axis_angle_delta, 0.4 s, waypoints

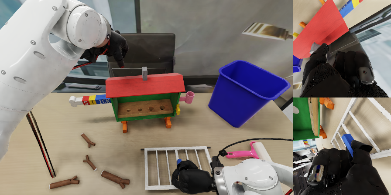R 318 -133 47, 49 0 -87, 0 -100 0, 11, tips -14 -142 199, -13 -155 193, -21 -125 110, -6 -125 109, 8 -117 98. L 605 92 343, 2 -27 -96, 99 12 -1, 38, tips -21 119 207, -8 166 201, -19 123 108, -9 124 94, 8 116 92. Camera 166 -8 612, 69 1 -72, 1 -100 0

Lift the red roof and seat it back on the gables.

right position: 0.3 -0.1 1.8; rotation: 0.05 -0.98 -0.18 0.6; gripper: 0.0; thumb: 0.0 0.0 0.0
left position: 0.0 -0.3 0.0; rotation: -0.45 0.20 -0.87 0.1; gripper: 4.1; thumb: 0.0 0.0 0.0; index: 0.0 0.0 0.0; ring: 0.0 0.0 0.0
